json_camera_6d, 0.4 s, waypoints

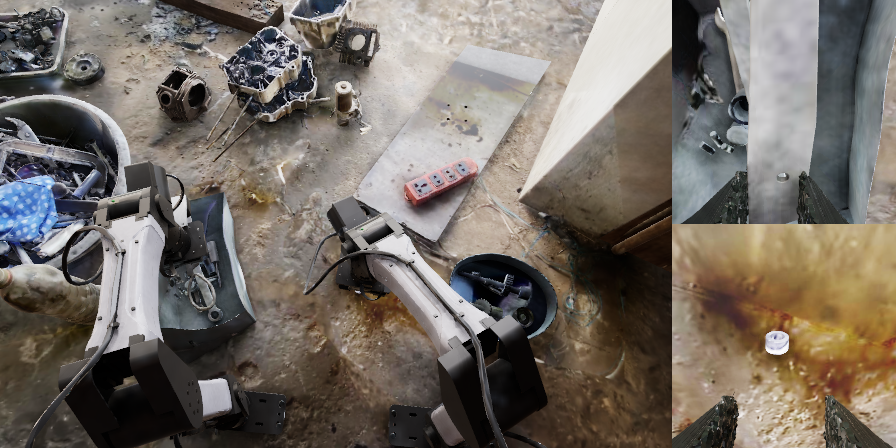R 53 121 803, -1 40 92, 98 17 -7, 42. L -283 63 767, -5 32 95, 96 -24 13, 25. Camera 865, 1 -39 -92
{"right": {"position": [0.053, 0.121, 0.803], "rotation": [0.185, -0.899, 0.396, 0.983, 0.172, -0.068], "gripper": 0.042}, "left": {"position": [-0.283, 0.063, 0.767], "rotation": [-0.273, -0.916, 0.294, 0.961, -0.244, 0.131], "gripper": 0.025}}

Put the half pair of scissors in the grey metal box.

{"right": {"position": [0.052, 0.138, 0.846], "rotation": [0.178, -0.905, 0.386, 0.984, 0.163, -0.069], "gripper": 0.042}, "left": {"position": [-0.282, 0.087, 0.824], "rotation": [-0.271, -0.918, 0.290, 0.961, -0.243, 0.131], "gripper": 0.000}}
